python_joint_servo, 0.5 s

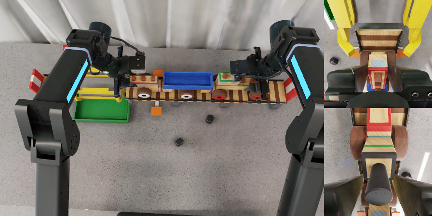R joints -8 145 122 -68 -14 -95, 484 -274 129, 2 23 -97, -100 4 -1, 46. L joints -7 150 130 -65 30 84, 497 98 130, -2 -52 -86, 100 -4 0, 31. Camera 150 3 845, 33 1 -94, -1 -100 -1
right.servo_j([-0.131, 2.524, 2.132, -1.180, -0.240, -1.664])
right.gripper.move(0.046)
left.servo_j([-0.129, 2.627, 2.261, -1.141, 0.531, 1.469])
left.gripper.move(0.031)

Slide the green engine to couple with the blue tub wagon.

right.servo_j([-0.121, 2.523, 2.142, -1.198, -0.277, -1.666])
right.gripper.move(0.047)
left.servo_j([-0.132, 2.625, 2.253, -1.131, 0.544, 1.475])
left.gripper.move(0.000)
